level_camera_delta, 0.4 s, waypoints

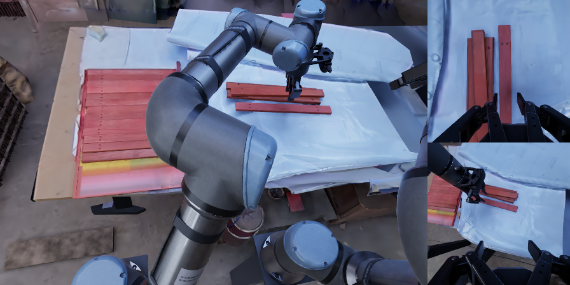R 543 431 492, -29 92 26, 92 19 33, 88. L 343 637 641, 19 98 1, 0 2 -100, 42. Camera 870, 9 83 54, 99 -11 0

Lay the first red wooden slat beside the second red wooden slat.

R500500500 L504572502499500515499
